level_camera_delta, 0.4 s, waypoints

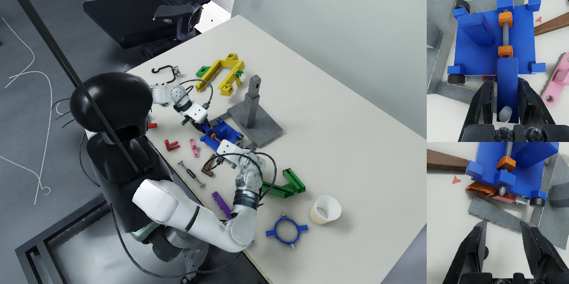R 88 772 425, -14 76 64, 50 -50 71, 36. L -26 777 531, 57 77 -29, -68 24 -69, 21. Camera 824, 0 85 52, 100 0 0

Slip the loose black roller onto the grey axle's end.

R507496480491460454501 L500500500500500500479
